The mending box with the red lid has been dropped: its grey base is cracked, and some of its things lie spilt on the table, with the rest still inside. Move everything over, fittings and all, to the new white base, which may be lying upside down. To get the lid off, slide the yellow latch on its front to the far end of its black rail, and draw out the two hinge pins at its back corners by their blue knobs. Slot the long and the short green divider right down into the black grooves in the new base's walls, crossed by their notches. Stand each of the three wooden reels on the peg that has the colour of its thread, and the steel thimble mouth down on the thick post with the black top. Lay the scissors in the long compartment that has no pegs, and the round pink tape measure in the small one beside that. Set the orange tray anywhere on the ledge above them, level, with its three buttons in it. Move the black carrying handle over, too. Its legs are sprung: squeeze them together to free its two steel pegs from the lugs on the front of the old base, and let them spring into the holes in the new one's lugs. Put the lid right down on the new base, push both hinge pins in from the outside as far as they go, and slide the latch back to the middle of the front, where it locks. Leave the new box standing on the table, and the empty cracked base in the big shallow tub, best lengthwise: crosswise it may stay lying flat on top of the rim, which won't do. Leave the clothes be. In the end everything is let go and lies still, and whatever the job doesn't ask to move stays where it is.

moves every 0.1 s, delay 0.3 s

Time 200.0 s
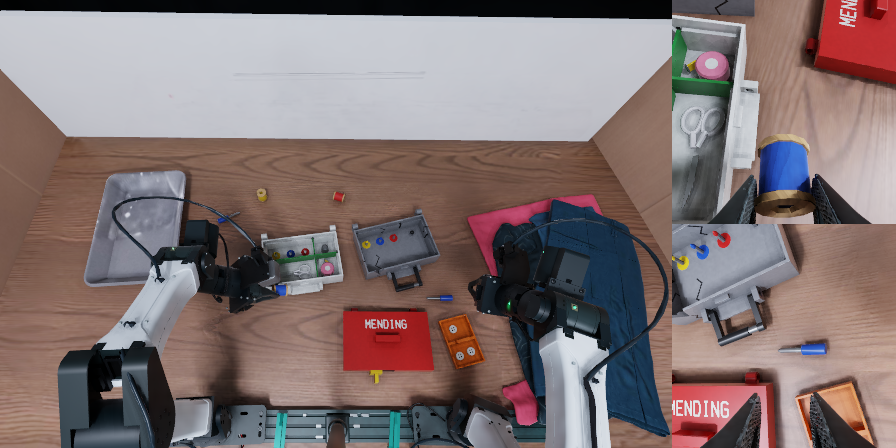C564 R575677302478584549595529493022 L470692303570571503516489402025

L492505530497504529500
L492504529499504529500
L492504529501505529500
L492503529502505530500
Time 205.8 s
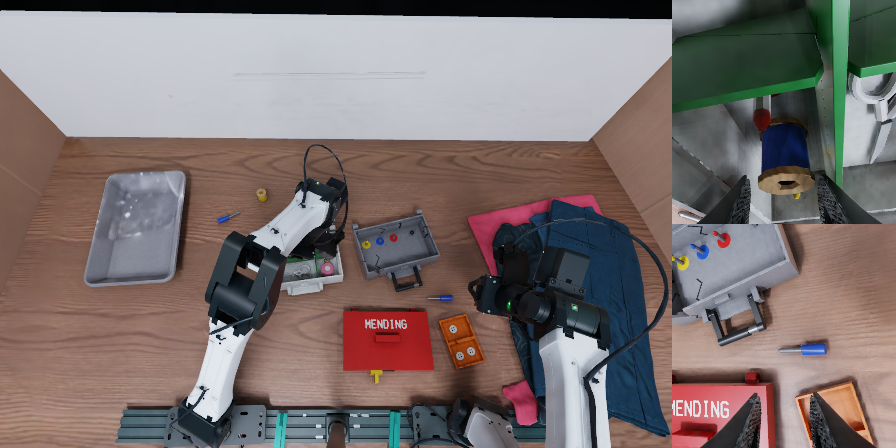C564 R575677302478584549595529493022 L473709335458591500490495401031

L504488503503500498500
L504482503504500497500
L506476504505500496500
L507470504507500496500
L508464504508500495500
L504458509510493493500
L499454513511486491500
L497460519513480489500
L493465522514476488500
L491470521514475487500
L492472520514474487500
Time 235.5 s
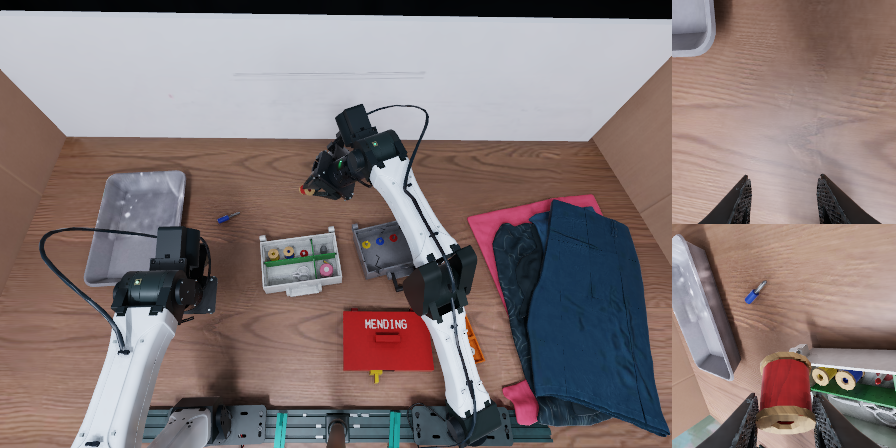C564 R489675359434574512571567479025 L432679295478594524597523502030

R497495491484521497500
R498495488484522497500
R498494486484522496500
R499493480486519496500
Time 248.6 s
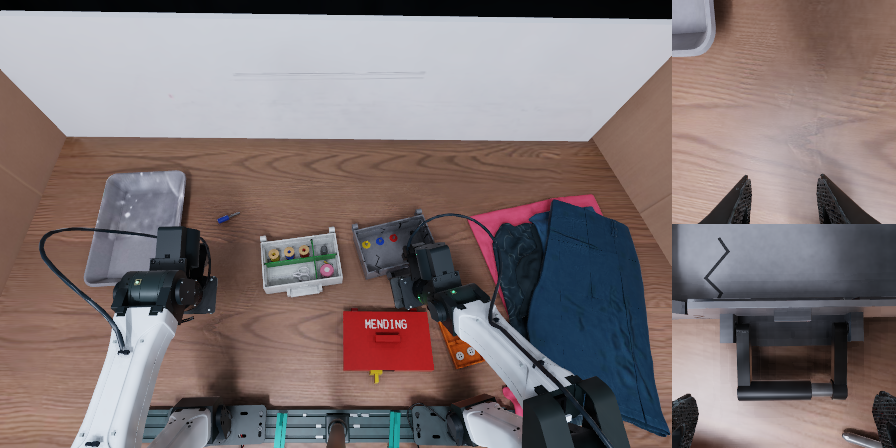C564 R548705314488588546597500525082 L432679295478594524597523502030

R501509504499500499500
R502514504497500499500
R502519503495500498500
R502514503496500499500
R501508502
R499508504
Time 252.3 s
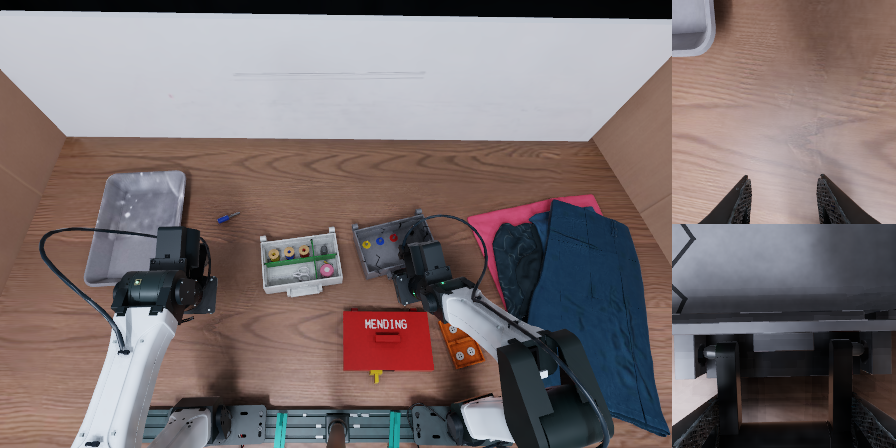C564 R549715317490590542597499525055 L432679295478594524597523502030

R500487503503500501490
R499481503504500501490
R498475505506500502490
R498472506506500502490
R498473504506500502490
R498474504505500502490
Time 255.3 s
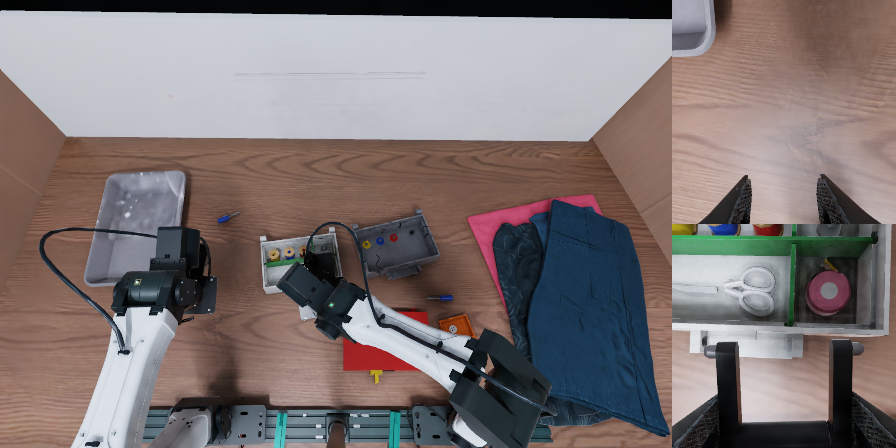C564 R492698306486588546598506518054 L432679295478594524597523502030

R490511500
R490507500
R491505500
R492505500501502501490
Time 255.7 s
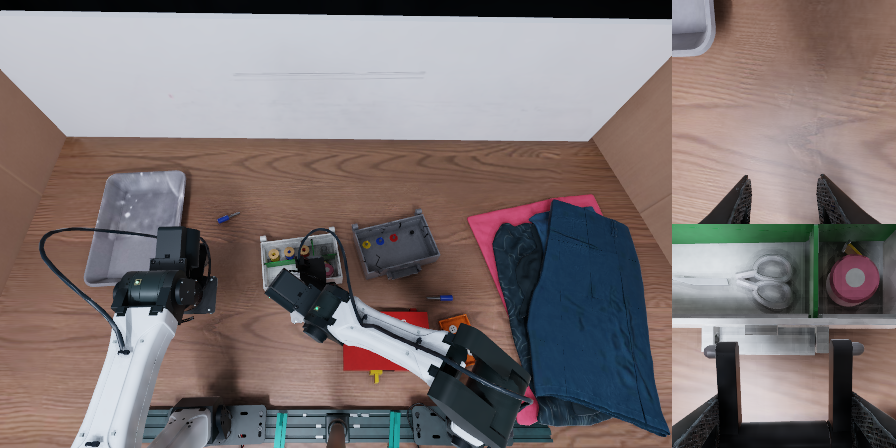C564 R490702305488589545599505516054 L432679295478594524597523502030

R492505500
R492506500
R492504500
R494501500
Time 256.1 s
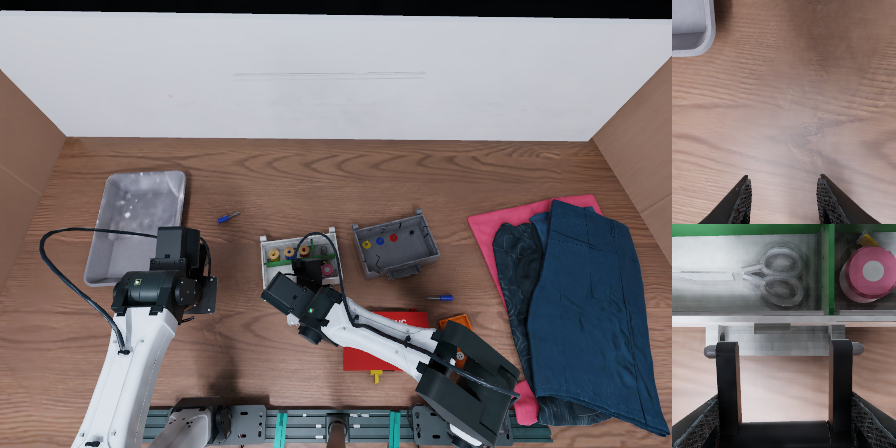C564 R488705305489589545599505515054 L432679295478594524597523502030

R496499501
R496498502
R496498501
R496498501
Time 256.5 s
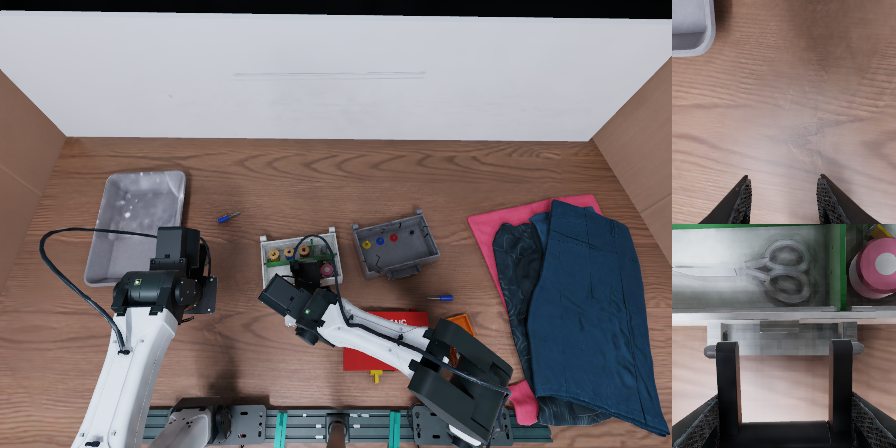C564 R487706304489589544599505515054 L432679295478594524597523502030

R497499501
hold
hold
hold
hold
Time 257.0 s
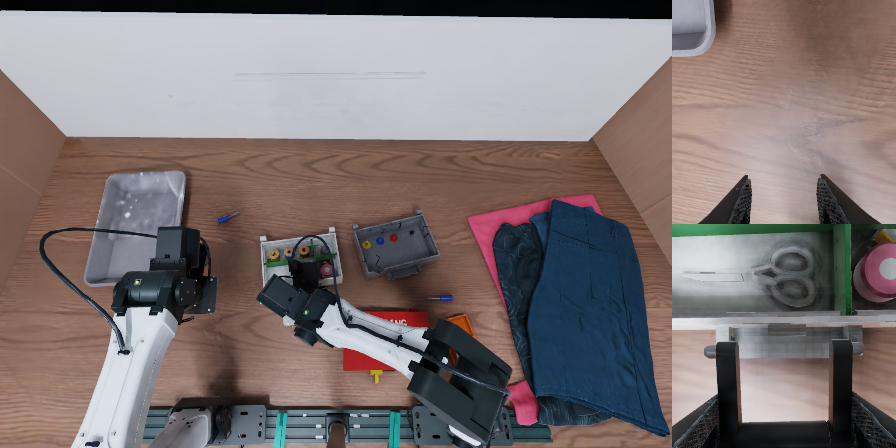C564 R486706305488588546599506514054 L432679295478594524597523502030

hold
R501504499499500499490
R502508499499500498490
R502512499498500497490
R502514499498500497490
R501514500
R500513500499500498490
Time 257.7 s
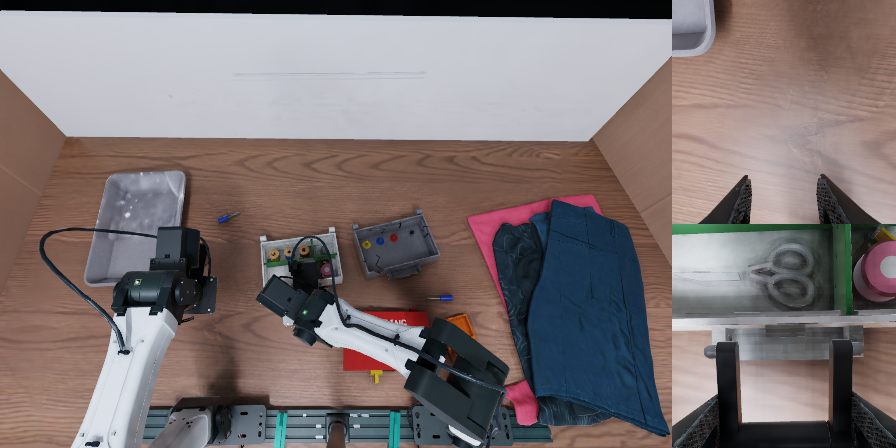C564 R486707305490589545599504514054 L432679295478594524597523502030

R502512499
R502508499
R502507499
R503508498499500498490
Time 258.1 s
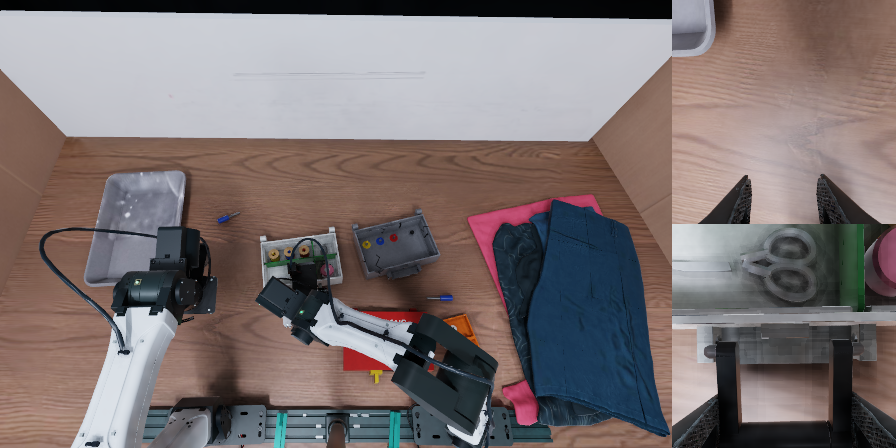C564 R486712305492589544599502514054 L432679295478594524597523502030

R504511498498500497490
R504513498498500497490
R503508498
R502504499
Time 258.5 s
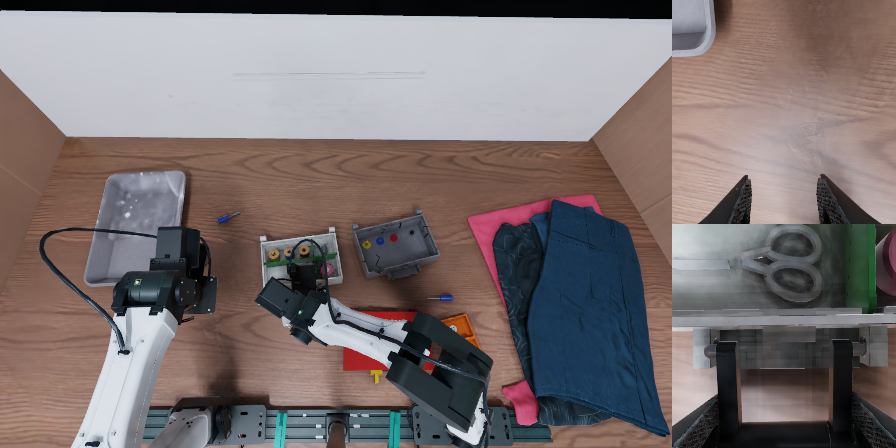C564 R486714305492589544599502514054 L432679295478594524597523502030

R502502499
R502502499
R502502499
R502502499
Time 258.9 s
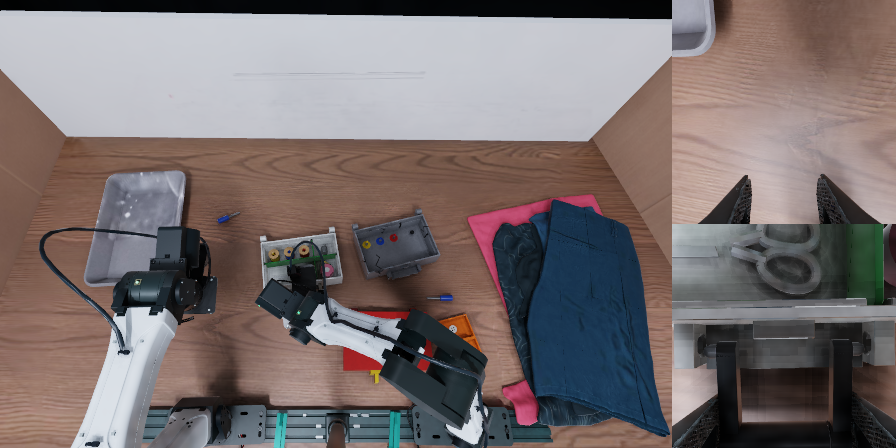C564 R486716305494590543599500514054 L432679295478594524597523502030

R502502499
R502502499
R502502499
R502502499
R502502499
R501502499
R501502499
R502502499499500499534
R501502499499500499534
R501502499499500500520
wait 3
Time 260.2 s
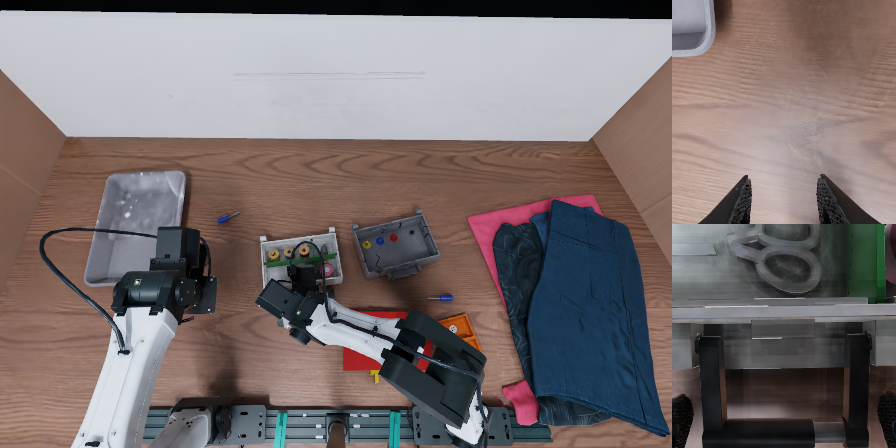C564 R486716305494590543599500514087 L432679295478594524597523502030

hold
hold
hold
hold
R499491500501500502500
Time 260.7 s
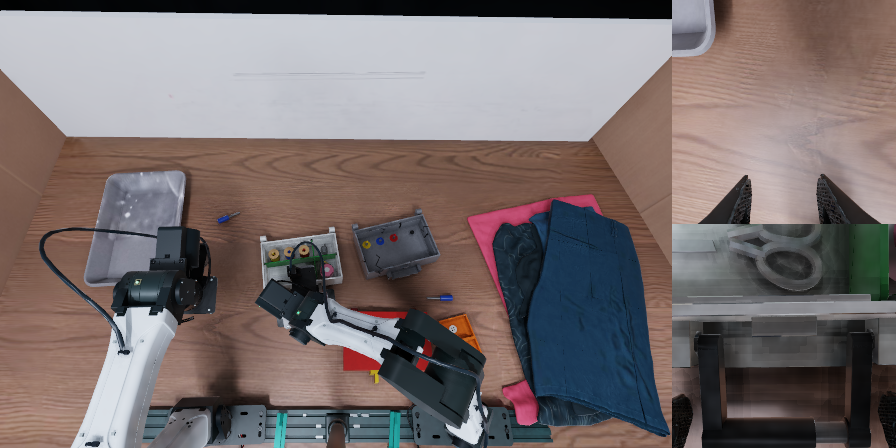C564 R486716305494590543599500514087 L432679295478594524597523502030

R497483500503500503500
R497477499503500504500
R497470499504500505500
R498469498504500505500 L514503505500500499500
R498472498503500504500 L527505511500499498500
R499476497503500503500 L538507515501497497500
R499481498502500503500 L526504513502495498500
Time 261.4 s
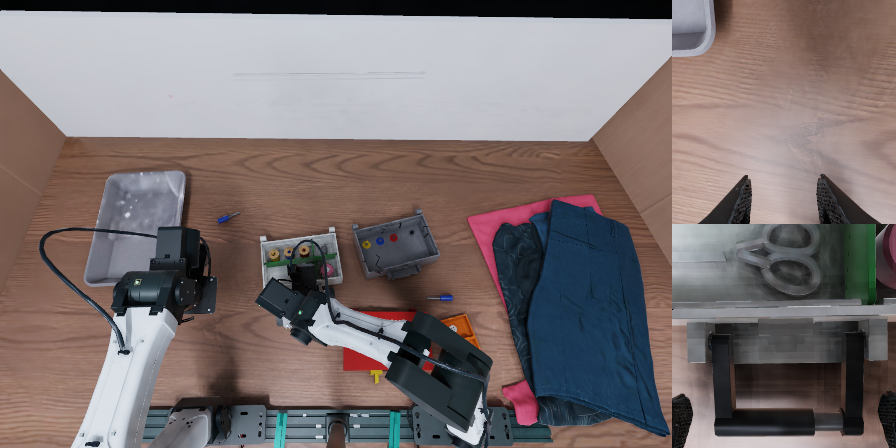C564 R486711305491589544599503514087 L433679295478594524597522501030

R504478497502500501500 L525499517504493498500
R511477495501500499500 L529498520504493498500
R515474496502500499500 L537501523504494498500
R510477499 L526500517504494499500
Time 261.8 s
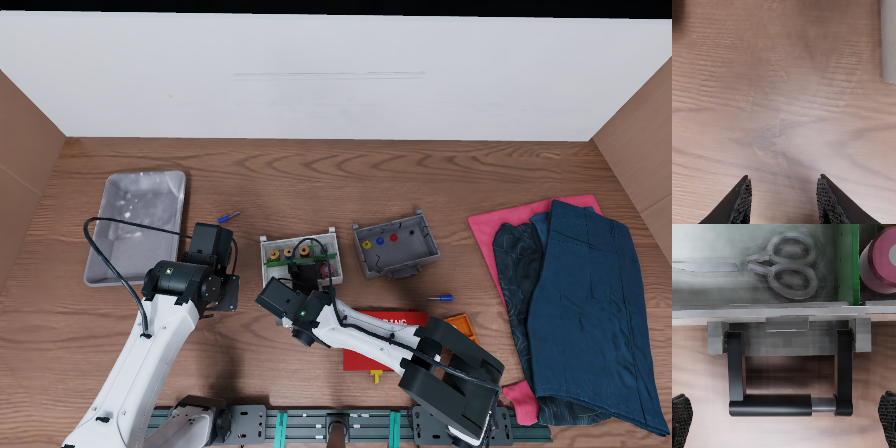C564 R486708304490589544599504514087 L443682296481596522598519499030

R519479500503501499500 L526500517504493499500
R529481501503502497500 L530499520504493498500
R538479502503502496500 L538502523504494498500
R528480506504502497500 L526501517504495499500
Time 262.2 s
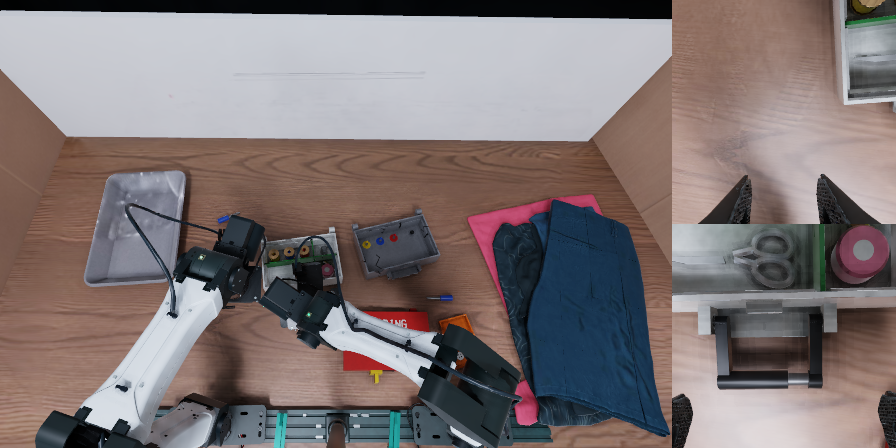C564 R490704302492590543599503514087 L453684301483596522599517502030

R529481506505501497500 L527501517504494498500
R534484505504500496500 L531500519504494498500
R544483505504500495500 L540502523504495498500
R532484506504499496500 L529502517503495499500
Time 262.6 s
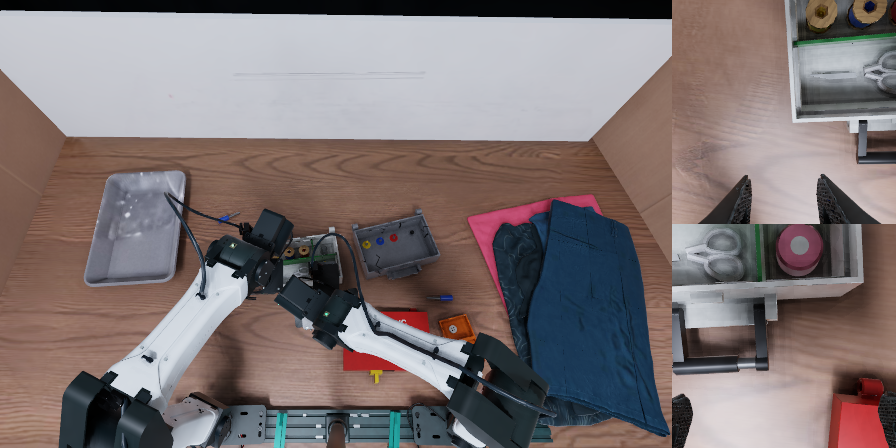C564 R499700301496590543599500510087 L464685305485596522599514505030

R531485504504499496500 L529502517504495498500
R535487503504499495500 L533502518504495498500
R544486503503500494500 L541504521504496497500
R532486504504499495500 L529504516503496498500
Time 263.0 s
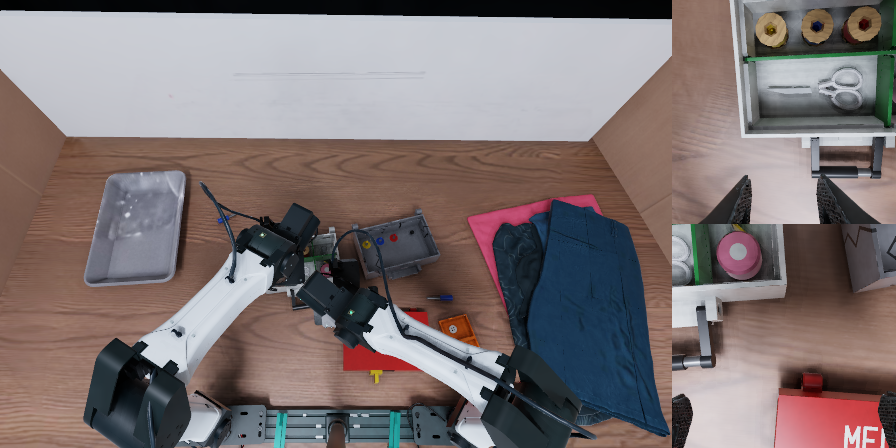C564 R510697301499590544600497508087 L474687309487596523599512508030

R531487504504499495500 L529503516503495498500
R536488503503499495500 L534503518503495497500
R545487503503500494500 L543505519503496497500
R532487503503498495500 L531506513502497498500
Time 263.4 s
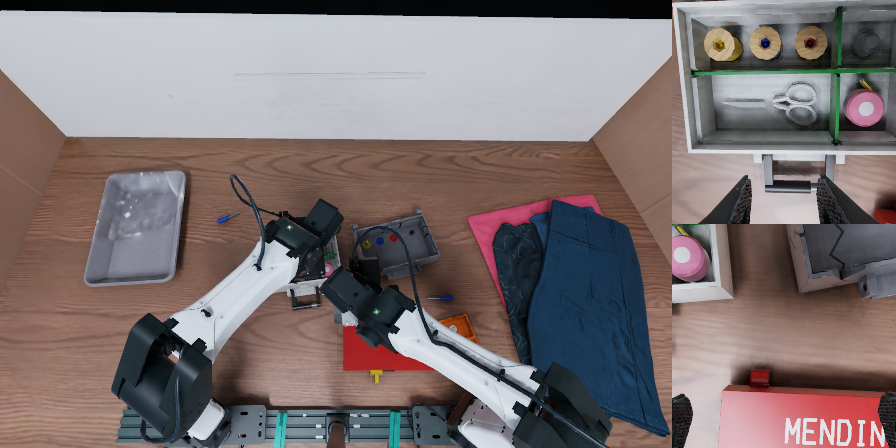C564 R520694301503589545600494507087 L484688313489596524599509511030

R531488502503498495500 L531505513502496498500
R535490502502498494500 L535504516502496497500
R544488501502499493500 L543506518502496497500
R531489501502498495500 L531507510501497498500
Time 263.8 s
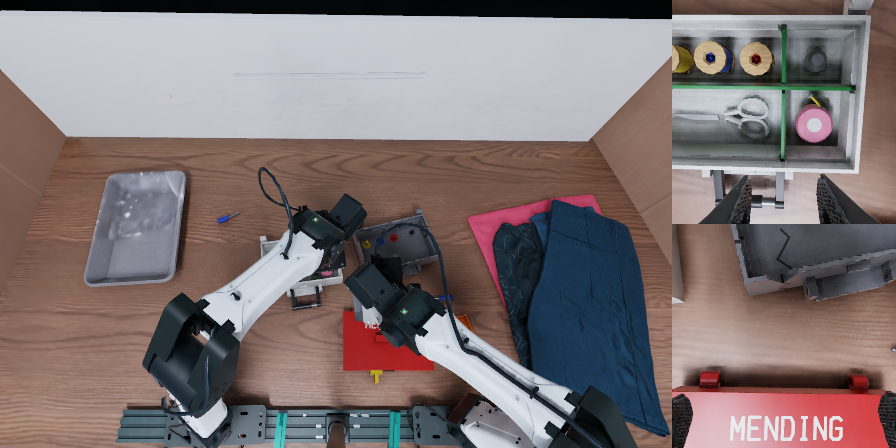C564 R531691302506588546599491504087 L495690318491596525599506513030

R530490501502497494500 L530509509500496498500
R535491500501497494500 L534510512501496497500
R543490499501498493500 L542512516501496496500
R529491499501497495500 L531512509500497497500
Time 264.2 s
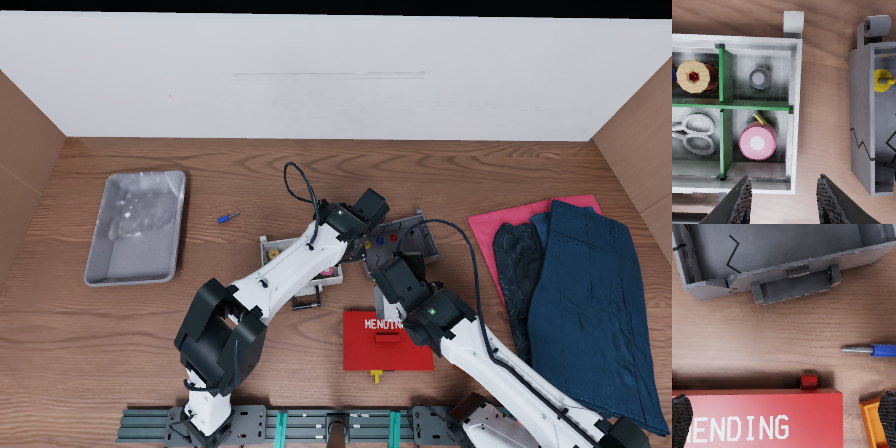C564 R543688303510587548599487502087 L506691323493596527599502516030

R528492499500496495500 L523520508499497498500
R533493499499497495500 L519527509499497499500
R538491498500497495500 L520533510
R526492498500496496500 L518527506
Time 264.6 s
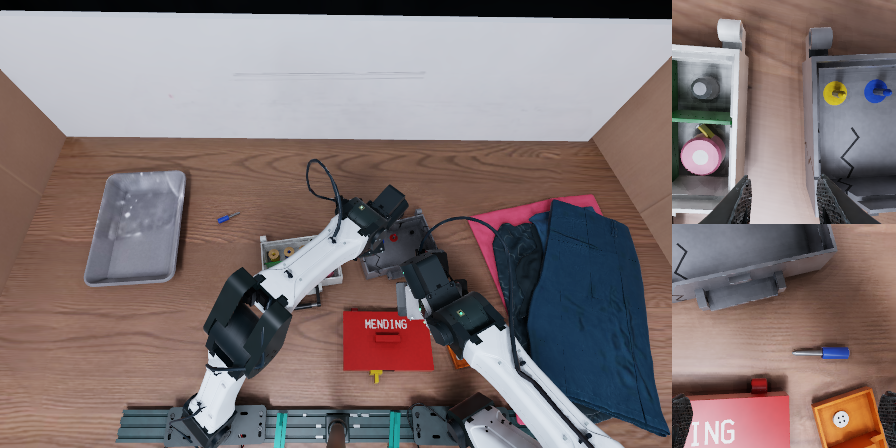C564 R555686303515586548599483499087 L516695327496596528598498519030

R520494497499495496500 L513515503
R518496497499495496500 L511504502
R519495498500496497500 L510501503
R516495498500496497500 L508502502
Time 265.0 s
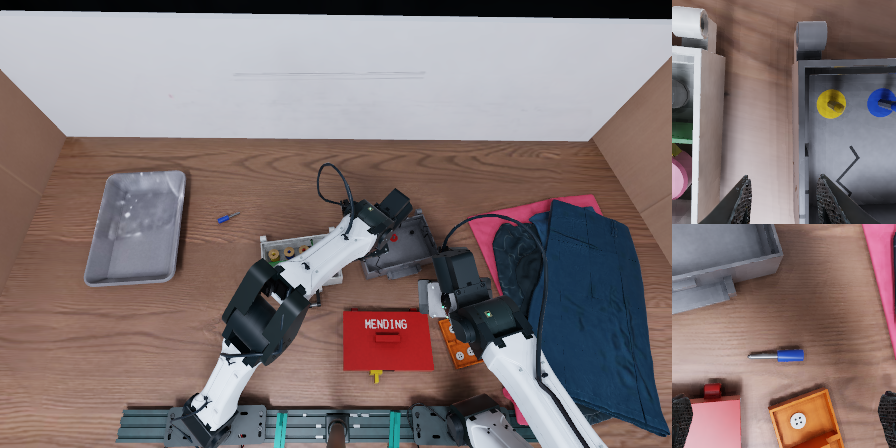C564 R565684303519585549598480497087 L519703329494596526598500521030

R512496499500496498500 L508503501
R509497499500496498500 L508503501
R508497499500497498500 L506503500
R508496499500497498500 L503503500
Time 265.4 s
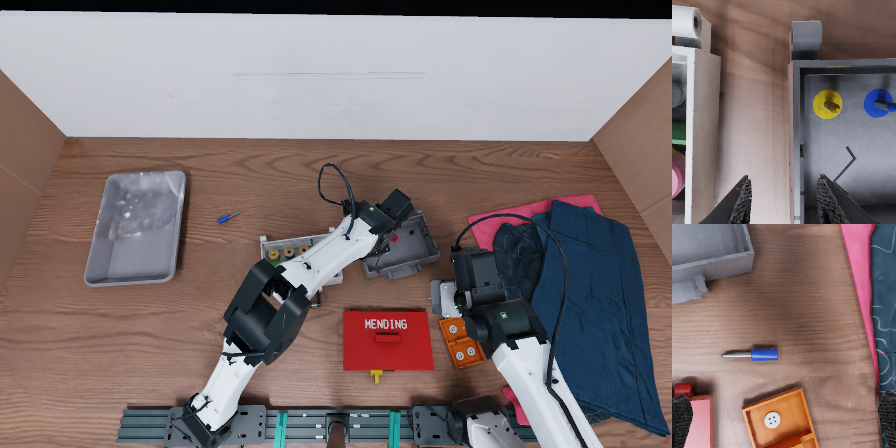C564 R571682303521585548597477497087 L520702330495596527598499521030

R509496500501497498500 L501502501
R508495500501497499500
R505496500501497499500
R501496501501497499500
